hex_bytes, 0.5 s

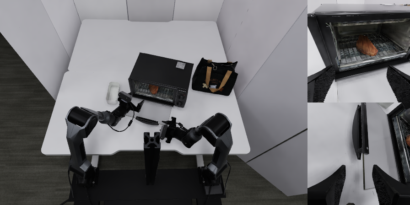R 77 994 445, -53 61 58, 23 -56 80, 46. L -80 920 589, 52 32 79, 84 -1 -54, 87. Camera 1045, 2 85 52, 100 -2 0

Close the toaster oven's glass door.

7D88D28337AF7BB7B16447F15DD5AF7F86E07FE1F2
